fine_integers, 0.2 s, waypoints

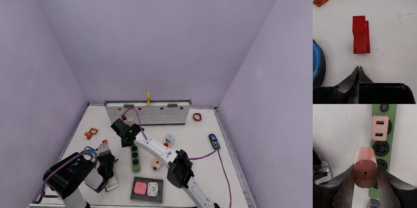R 340 128 128, 48 20 -86, 25 -96 -9, 29. L 318 282 25, 86 40 -30, 41 -91 -3, 0. Camera -46 -24 880, 69 -1 -72, 1 -100 3
34006,12799,12771,-28679,-3292,-7732,2891,31766,28200,2531,-22859,-4650,-16638,0

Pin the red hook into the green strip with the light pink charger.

34008,12774,12767,-28690,-3293,-7737,0,33186,28320,3915,-22285,-5105,-17448,0
